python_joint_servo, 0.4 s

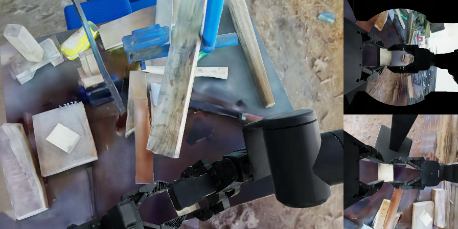R joints -74 -45 98 -138 -40 61 26, 243 -15 77, -12 35 -93, 95 31 0, 68. L joints 33 35 -15 -133 -3 18 -43, 232 18 76, 27 -84 -47, -95 -30 0, 67. Camera 166 35 817, 36 -3 -93, -10 -100 0
right.servo_j([-1.296, -0.790, 1.706, -2.405, -0.703, 1.059, 0.453])
right.gripper.move(0.068)
left.servo_j([0.568, 0.615, -0.260, -2.319, -0.051, 0.306, -0.742])
left.gripper.move(0.067)

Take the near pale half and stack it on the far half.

right.servo_j([-1.297, -0.790, 1.703, -2.406, -0.704, 1.061, 0.454])
right.gripper.move(0.088)
left.servo_j([0.568, 0.615, -0.261, -2.319, -0.052, 0.306, -0.741])
left.gripper.move(0.048)
